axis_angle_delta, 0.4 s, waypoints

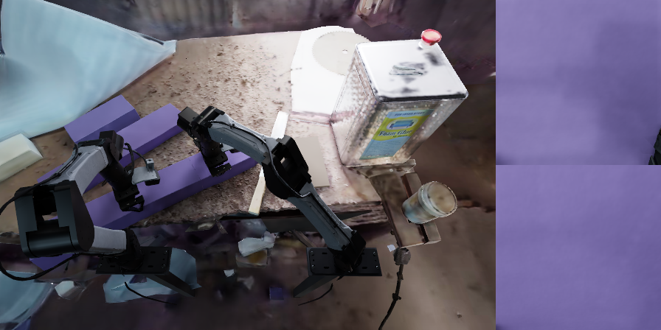R 315 91 51, 9 5 -99, -87 -49 -10, 98. L 184 328 56, -7 -8 -99, -87 -48 10, 91. Camera -170 -34 885, 49 1 -87, 1 -100 -1

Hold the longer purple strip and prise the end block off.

right position: 0.2 0.0 0.0; rotation: 0.17 -0.97 -0.17 0.6; gripper: 9.8
left position: 0.0 0.0 0.0; rotation: 0.21 0.83 -0.52 0.1; gripper: 5.1
